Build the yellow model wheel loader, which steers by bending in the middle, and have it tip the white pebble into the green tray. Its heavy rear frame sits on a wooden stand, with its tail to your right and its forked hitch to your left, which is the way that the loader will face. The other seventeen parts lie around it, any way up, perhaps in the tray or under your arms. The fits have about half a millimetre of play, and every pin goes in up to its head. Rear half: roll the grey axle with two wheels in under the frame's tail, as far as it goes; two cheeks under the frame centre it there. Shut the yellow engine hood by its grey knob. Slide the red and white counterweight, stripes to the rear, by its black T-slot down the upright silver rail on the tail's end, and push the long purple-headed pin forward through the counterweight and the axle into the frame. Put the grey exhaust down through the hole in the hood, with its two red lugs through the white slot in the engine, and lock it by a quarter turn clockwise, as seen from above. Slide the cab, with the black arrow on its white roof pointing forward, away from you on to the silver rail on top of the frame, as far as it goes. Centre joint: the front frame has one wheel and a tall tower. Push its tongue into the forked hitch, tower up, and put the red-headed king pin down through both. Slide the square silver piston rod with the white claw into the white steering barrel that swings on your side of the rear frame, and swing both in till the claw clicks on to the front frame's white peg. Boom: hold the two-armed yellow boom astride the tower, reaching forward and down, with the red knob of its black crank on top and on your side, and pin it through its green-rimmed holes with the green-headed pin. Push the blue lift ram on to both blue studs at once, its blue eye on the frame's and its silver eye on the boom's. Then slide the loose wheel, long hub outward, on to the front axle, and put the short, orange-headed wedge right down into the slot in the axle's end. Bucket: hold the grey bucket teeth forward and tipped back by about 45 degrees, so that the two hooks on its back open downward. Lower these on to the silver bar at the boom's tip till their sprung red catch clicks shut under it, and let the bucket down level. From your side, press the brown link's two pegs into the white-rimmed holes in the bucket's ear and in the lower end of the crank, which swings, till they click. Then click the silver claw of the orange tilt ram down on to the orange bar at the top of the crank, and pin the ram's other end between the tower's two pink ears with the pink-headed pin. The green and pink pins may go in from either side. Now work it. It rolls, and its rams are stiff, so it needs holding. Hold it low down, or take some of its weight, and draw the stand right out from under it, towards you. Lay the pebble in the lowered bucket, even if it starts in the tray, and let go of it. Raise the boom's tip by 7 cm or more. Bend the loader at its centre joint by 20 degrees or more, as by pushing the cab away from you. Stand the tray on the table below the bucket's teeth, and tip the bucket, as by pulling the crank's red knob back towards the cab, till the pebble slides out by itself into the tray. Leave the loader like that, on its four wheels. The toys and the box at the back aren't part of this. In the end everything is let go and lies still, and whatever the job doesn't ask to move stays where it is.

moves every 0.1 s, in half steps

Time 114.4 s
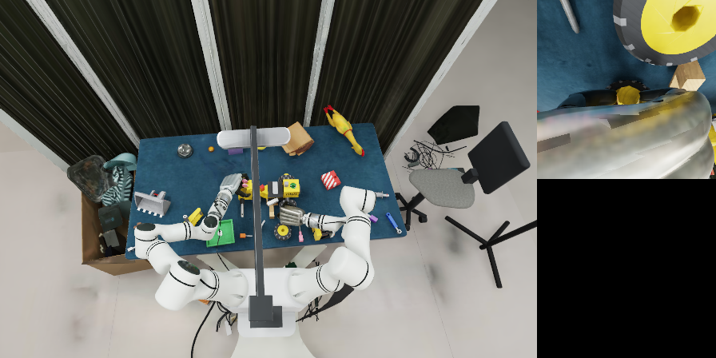C563 R522830378498586551400500496023e575737352 L478816398569573507493498600045e402748325

R492500497 L502502498
R490500499 L502504498
R488500499 L502504498
R488500499 L502502498
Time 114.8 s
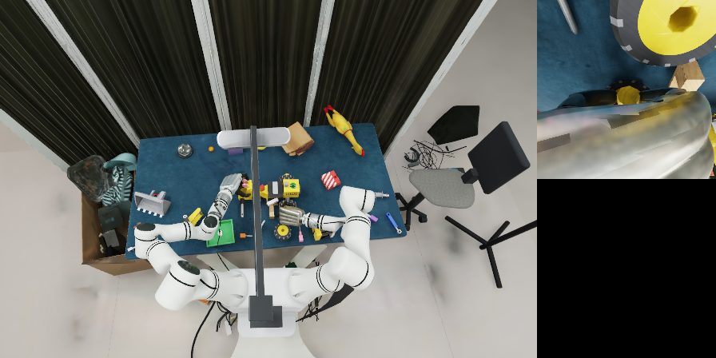C563 R522830378499586551400501496023e574737352 L478816398569573507493498600045e402748325

R488500499 L502502498
R490498497 L502502498
R492498497 L502502498
R492498499 L502502498
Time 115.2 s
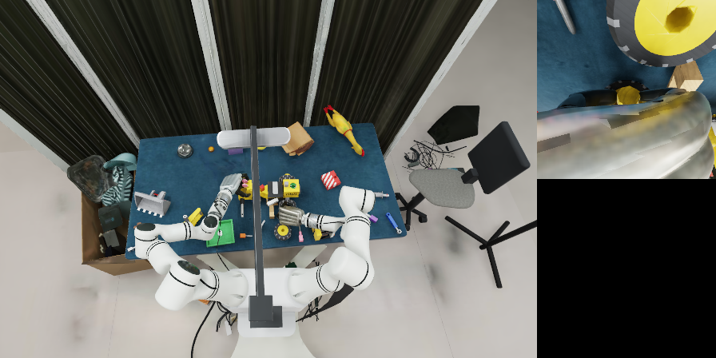C563 R522830378499586551400501496023e574737352 L478816398569573507493498600045e402748325

R492498499 L502502498
R492498497 L502502498
R492498497 L502502498
R492498499 L502502498
R494498498 L502502498
R496498498 L502502498
L502502498
R498498498500496500490 L502502498
L502502498
L502502498
L502502498
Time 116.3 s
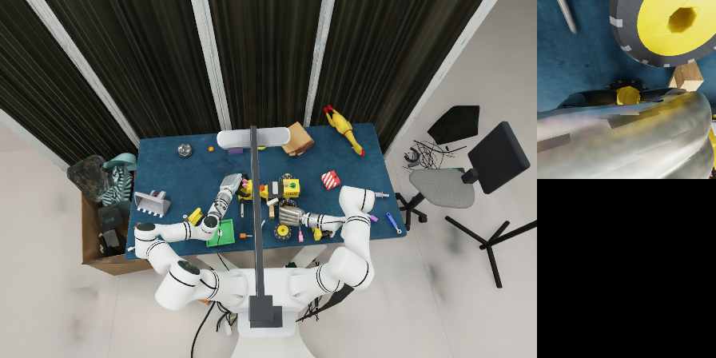C563 R522830378498586551400501495023e574737352 L478816398569573507493498600045e402748325

L502502498
L502502498
L502502498
L502502498
L502502498
R498500498 L502502498
R500500498 L502502498
R502500498 L502502498
R504500498 L502502498
L502502498
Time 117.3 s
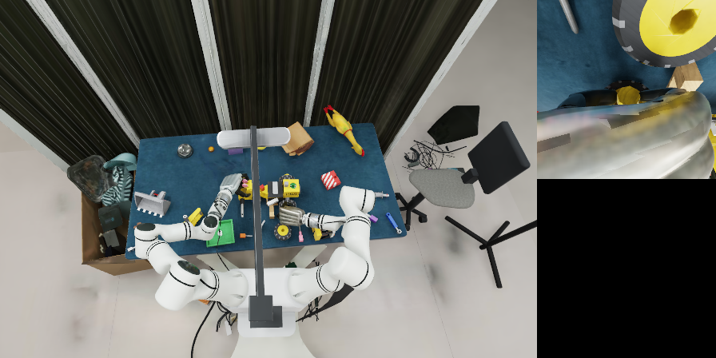C563 R522830378498586551400501494023e574737352 L478816398569573507493498600045e402748325

L502502498
L502502498
L502502498
L502502498
L502502498
L502502498
L502502498
R504500502500496500490 L502502498
R506500504500492500490 L502502498
R504500504 L502502498
